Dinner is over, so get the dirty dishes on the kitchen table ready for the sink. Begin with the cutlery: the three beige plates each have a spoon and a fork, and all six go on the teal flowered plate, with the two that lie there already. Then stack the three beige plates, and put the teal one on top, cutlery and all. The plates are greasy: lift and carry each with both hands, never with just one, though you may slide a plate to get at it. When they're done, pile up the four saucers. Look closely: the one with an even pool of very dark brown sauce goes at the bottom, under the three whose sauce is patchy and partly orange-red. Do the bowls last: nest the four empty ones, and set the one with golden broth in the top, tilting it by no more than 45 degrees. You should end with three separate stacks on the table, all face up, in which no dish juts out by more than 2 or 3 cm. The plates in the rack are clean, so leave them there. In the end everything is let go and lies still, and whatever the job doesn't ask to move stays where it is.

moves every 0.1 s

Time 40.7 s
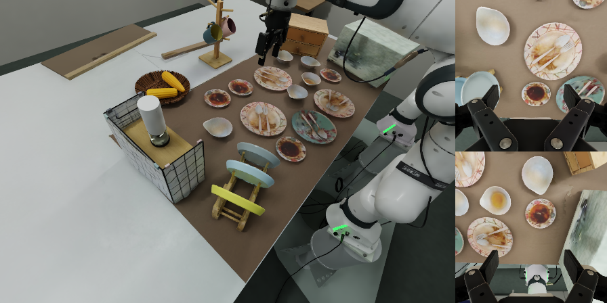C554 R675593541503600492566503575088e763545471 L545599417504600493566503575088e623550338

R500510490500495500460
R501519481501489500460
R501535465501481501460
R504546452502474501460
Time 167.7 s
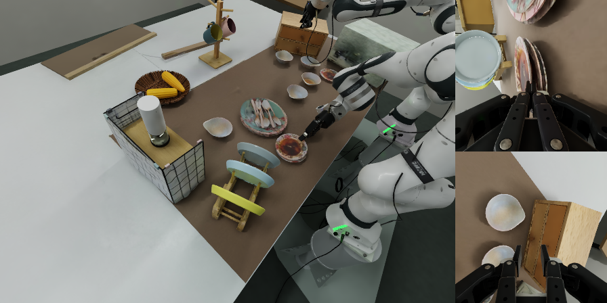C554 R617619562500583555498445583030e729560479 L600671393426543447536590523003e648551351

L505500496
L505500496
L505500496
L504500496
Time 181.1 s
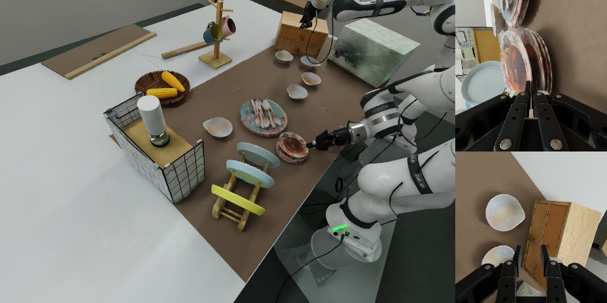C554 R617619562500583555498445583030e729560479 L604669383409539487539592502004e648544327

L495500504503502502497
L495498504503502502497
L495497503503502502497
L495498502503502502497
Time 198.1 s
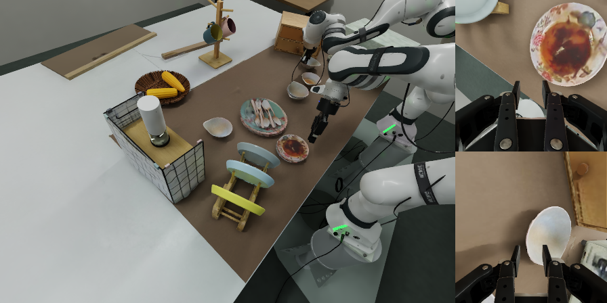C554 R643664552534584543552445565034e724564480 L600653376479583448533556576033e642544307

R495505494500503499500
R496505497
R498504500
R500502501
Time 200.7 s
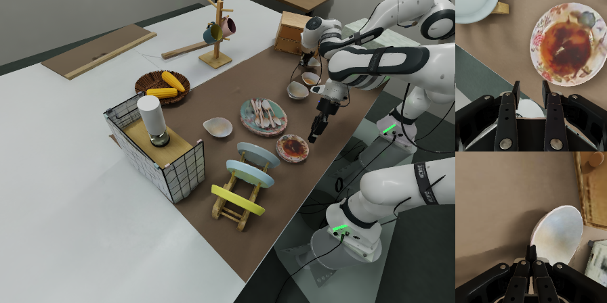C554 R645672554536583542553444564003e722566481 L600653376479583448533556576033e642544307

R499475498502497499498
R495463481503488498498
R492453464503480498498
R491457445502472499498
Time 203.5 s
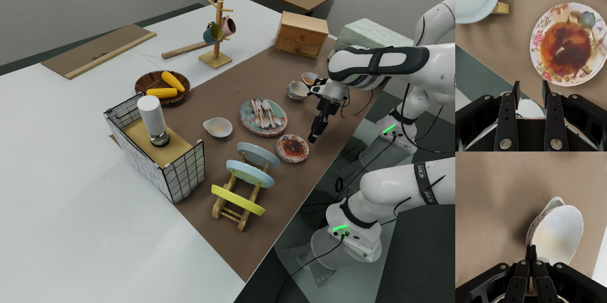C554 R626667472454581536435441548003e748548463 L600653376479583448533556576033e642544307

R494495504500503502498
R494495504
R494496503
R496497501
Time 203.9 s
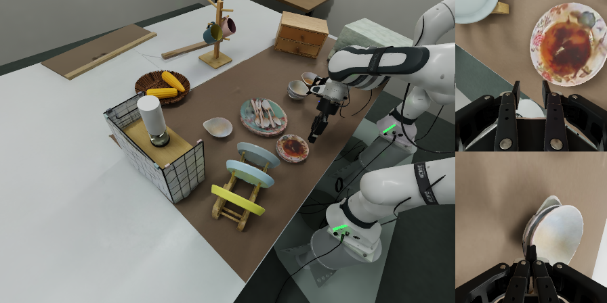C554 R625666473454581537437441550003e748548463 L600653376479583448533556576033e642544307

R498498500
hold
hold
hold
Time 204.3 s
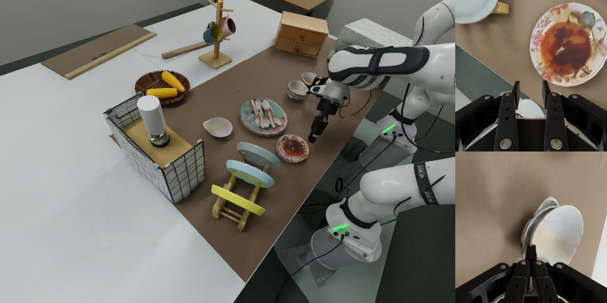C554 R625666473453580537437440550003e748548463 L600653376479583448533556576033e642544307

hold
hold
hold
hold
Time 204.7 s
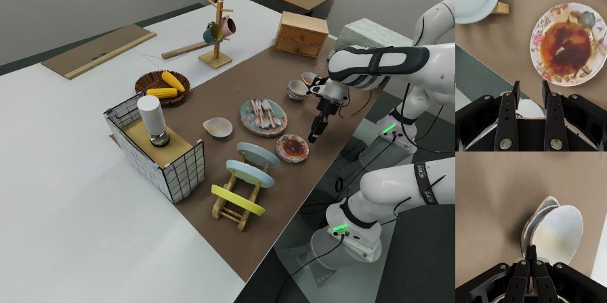C554 R625666473454580537437440550003e748548463 L600653376479583448533556576033e642544307

hold
hold
R500499500500500500515
R500499500500500500515
R500499500500500500514
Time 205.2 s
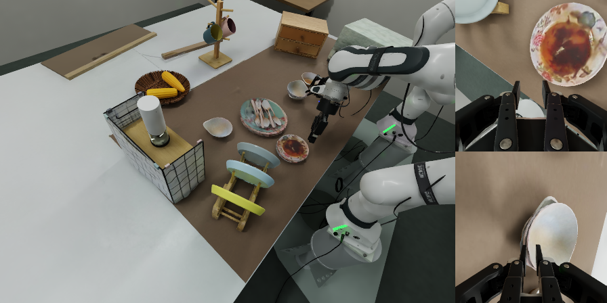C554 R624666473453580538437440550017e748548463 L600653376479583448533556576033e642544307

hold
R507489496
R512478491
R516464492499500499500 L487501507500501500500
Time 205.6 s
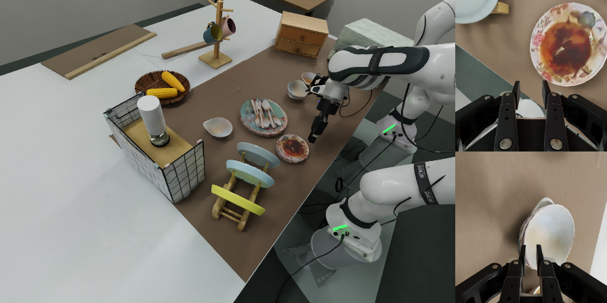C554 R624663472453580538438440550017e750548462 L600653376478583448533556576033e642544308

R521455494499499497500 L473502514500502500500
R527449516496499493500 L450504526499504500500
R526462519496499493500 L456503524499504500500
R528461536494499491500 L444504530498505499500
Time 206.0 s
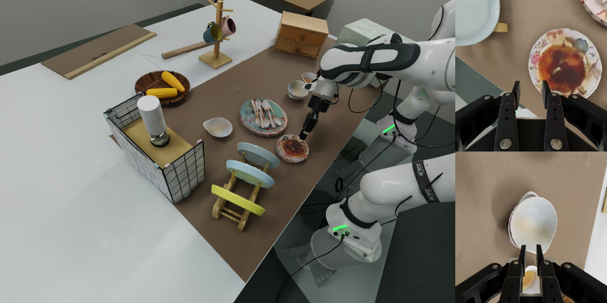C554 R627649475457583536436444552017e760545461 L590654381477584450535555576033e640544313

R529460548492498489500 L435505536498506500500
R530453558489498486500 L423505542498507500500
R528446562488498486500 L416506545497507500500
R524442560487497486500 L413507547497507500500
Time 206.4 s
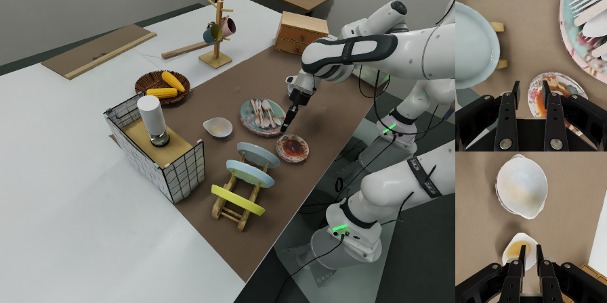C554 R636635494470591528430459558017e770544462 L570654391473584453540554574033e636545327

R521441557487497486500 L413508548497508500500
R517443556487497486500 L412509548497508500500
R514444557487497486500 L412510548496508500500
R512445560486497486500 L412510548497508500500
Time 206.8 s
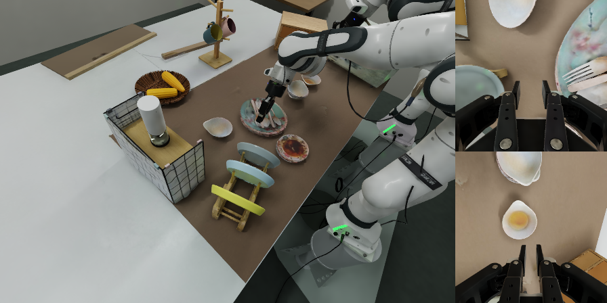C554 R644619510482597518425474561017e772544464 L549655401470584454544555571033e631549342

R508446563486497486500 L413512548497508499500
R505447565486497486500 L415515548498508498500
R499457557488497488500 L434526536498505497500
R493465548490497490500 L452536524499503497500
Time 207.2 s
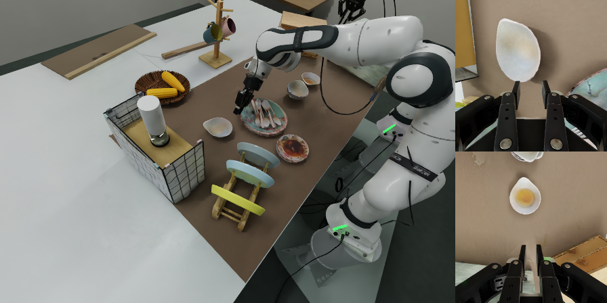C554 R653600529497600505423495563017e761545469 L524658413464582456549557566033e622559358

R487481531493497494500 L473532515499501497500
R484493518495497497500 L487523510
R484500509497498499500 L495512508
R487502505497498501500 L498506507501500497500
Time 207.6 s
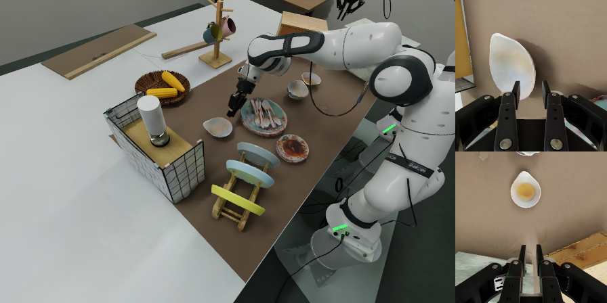C554 R652597534502600502422500563017e752548473 L519664415464581455550558564033e618565364

R490501504497498501500 L499504505501500497500
R492501503497498502500 L499505502
R494501503 L500505500
R496502503 L501505499
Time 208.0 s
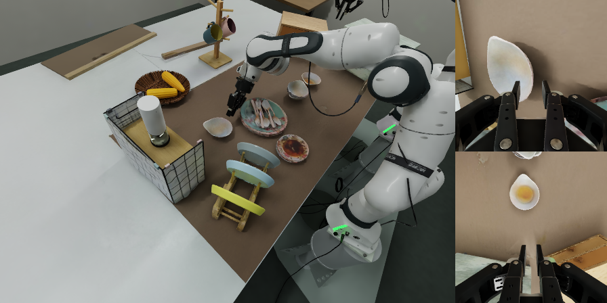C554 R650597535501600500422501562017e750549474 L518665416465583456551556565033e617565364

R498502501 L502503500
hold
L502499500
L501498499
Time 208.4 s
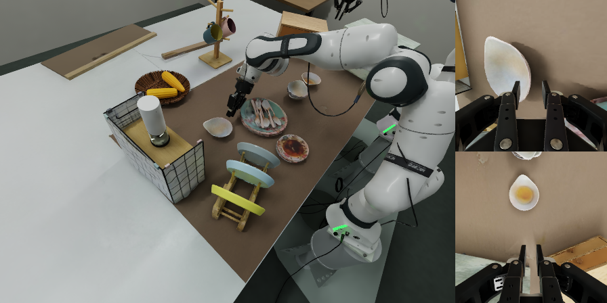C554 R649597535501600500421501562017e749549474 L519666417466583456551556565033e617566364

L501498498
L501498498
L501499498
hold
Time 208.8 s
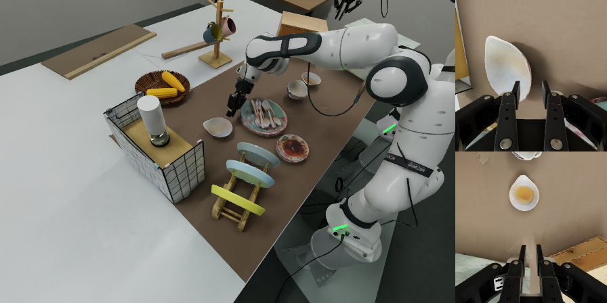C554 R649597535501600499421501562017e749549474 L519665416466583455551556565033e617566364

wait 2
L496510494
L491520488
L490524487
L489525488
L492519494
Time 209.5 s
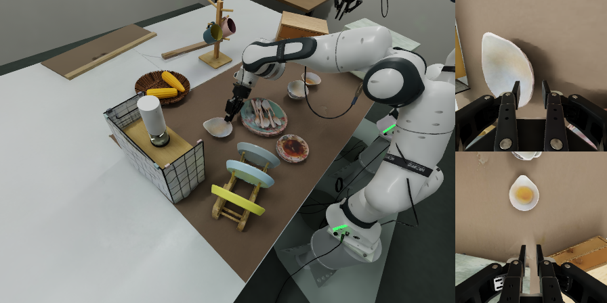C554 R649597535501600500421501562017e749549474 L517670412468582453551557565033e615567365

L495512498
L497506501502502501467
L498504502502502501467
L498503502502502501468
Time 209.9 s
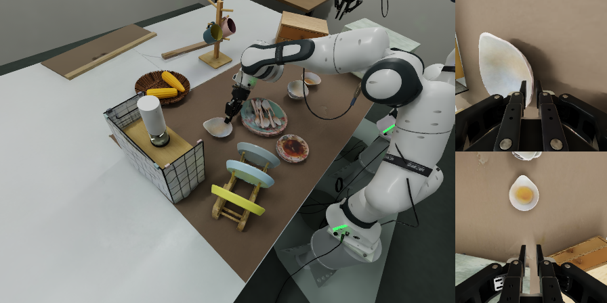C554 R649597535501600500421501562017e750549474 L516672412468582454551556565009e615568365

L498503502502502501485
L498503500
L499503500
L499486499500501501500
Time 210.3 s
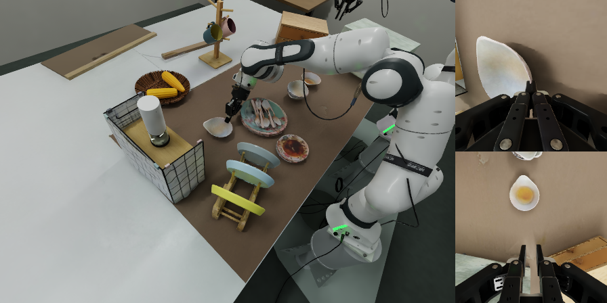C554 R650597535501600499421501562017e750549474 L516672412467583455551556565002e615567365

L499470499
L509447504498503502498
L518426509497504503498
L542433520496508503498
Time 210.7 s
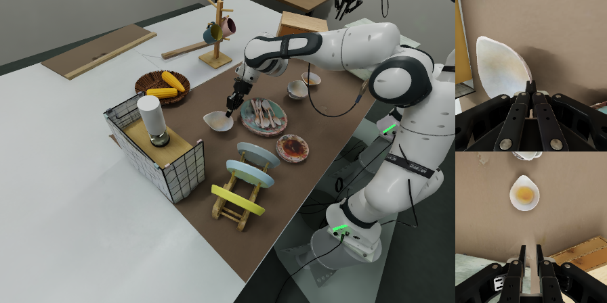C554 R650597535501600499421501562017e750549474 L517661415464583457552556564002e618564362

L562448531496511502498
L577470537496514501498
L582485537495514501498
L581492535495513502498
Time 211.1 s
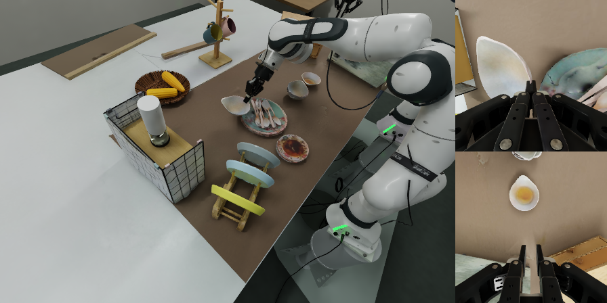C554 R650597535501600499421501562017e750549474 L538653430457583463562556555002e626558359

L578492533496513502498
L576491533497513503498
L574488533497513503498
L573487533497513503498
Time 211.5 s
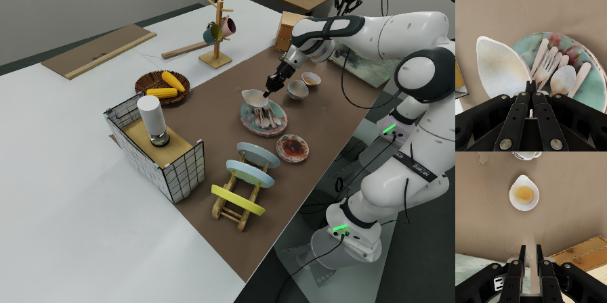C554 R650597535501600500421501562017e750549474 L559654442452582469570557544002e632556358

L573487534497512503498
L572487535498512504498
L571488536498512504498
L570487538498512504498
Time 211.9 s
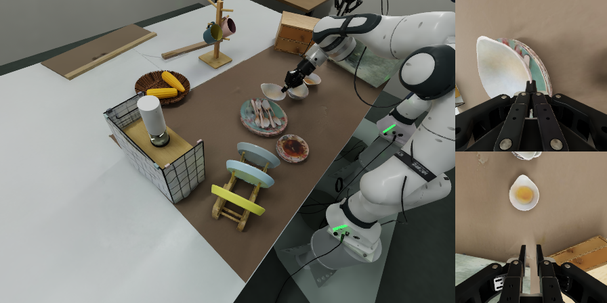C554 R650597535501600500421501562017e750549474 L586654456448583479577556531002e639556360

L569487541498512504498
L568488544498512505498
L567491547498512505498
L567493548497512505498
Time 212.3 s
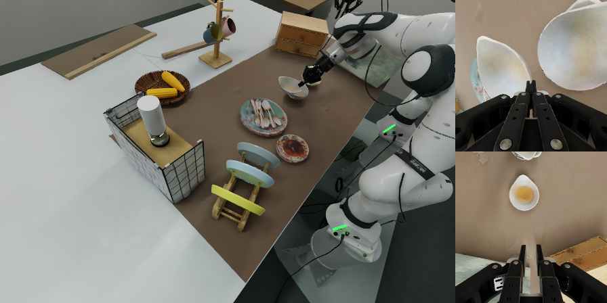C554 R650597535501600500421501562017e750549474 L610652468444582489580557518002e645558363

L567494549497512505498
L551503540497509504498
L535512532497506504498
L514522520497502504498
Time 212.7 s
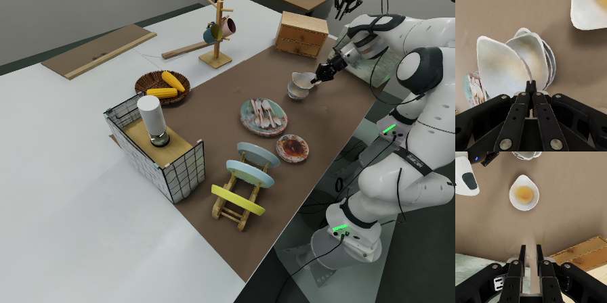C554 R650597535501600500421501562017e750549474 L627655479442582496581558508002e650563369

L500528512497499504498
L495524508498498503498
L495518508500498503498
L495508508501498503498
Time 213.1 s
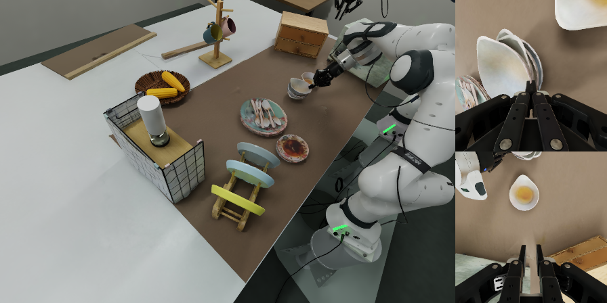C554 R650597535501600500421501562017e750549474 L628664480442581494581559506002e650567373

L495500507501498503498
L495496506501497502498
L496496506501497502498
L496496506501497502498
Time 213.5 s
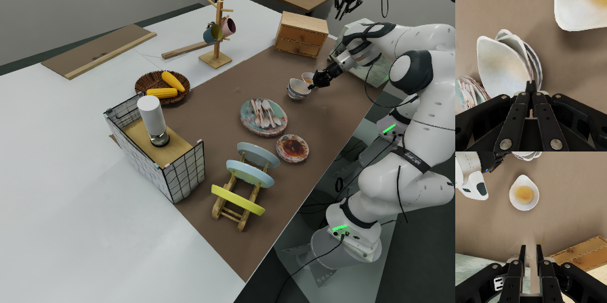C554 R650597535501600500421501562017e750549474 L628664480441581494581559506002e650567374

L496496506501498502498
L496497505
L496498503
L497499501
